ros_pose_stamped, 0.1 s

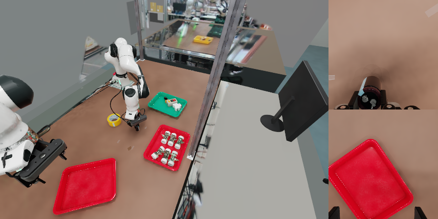R 548 -531 426, 3 1 -100, 7 -100 -1, 89. L 517 4 69, -1 1 -100, -51 -86 -1, 30. Camera 1007 -563 968, -29 65 -70, 91 42 2
right_pose: {position: {x: 0.5483, y: -0.5310, z: 0.4260}, orientation: {x: -0.999, y: -0.035, z: -0.014, w: 0.004}}
right_gripper: {position: 0.0888}
left_pose: {position: {x: 0.5165, y: 0.0041, z: 0.0688}, orientation: {x: -0.964, y: 0.265, z: 0.006, w: 0.004}}
left_gripper: {position: 0.0298}

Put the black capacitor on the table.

left_pose: {position: {x: 0.5152, y: 0.0023, z: 0.0564}, orientation: {x: -0.964, y: 0.265, z: 0.001, w: 0.000}}
left_gripper: {position: 0.0000}
